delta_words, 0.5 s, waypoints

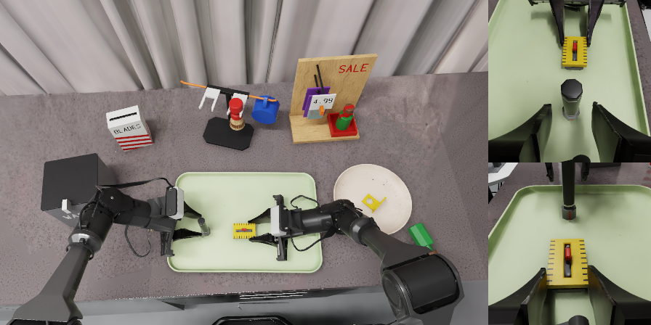R 8 829 237, -90 44 -2, -1 1 100, 37. L -134 786 237, 69 72 4, 4 2 -100, 38. Camera 848, -2 89 46, 100 2 0

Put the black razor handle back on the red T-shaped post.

R close 10 L right 22 down 19 away 1 tipnear 2 cw 4 tipright 1 close 1
